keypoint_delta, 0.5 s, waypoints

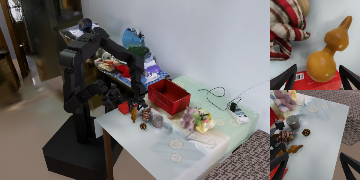R -117 1026 1349, 73 58 -36, -45 0 -90, 99. L -4 1184 1473, -25 96 -15, -74 -29 -61, 78. Camera 1230, 0 56 83, 100 0 0

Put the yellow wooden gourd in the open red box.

R501500500 L497512494498499498506501502
